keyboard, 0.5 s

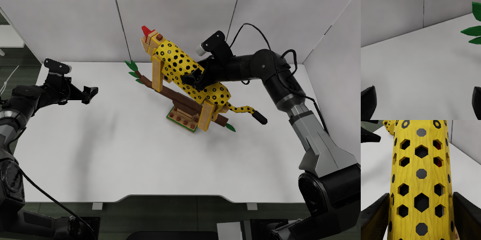R 43 530 400, -69 62 37, 59 19 78, 62. L -318 665 443, 29 68 67, 93 -2 -38, 98. Camera 856, 1 90 43, 100 -2 0

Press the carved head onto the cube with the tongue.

R> d2 f13 w8 i1 q3 l6 x41 L> a50 f16 w8 k1 q6
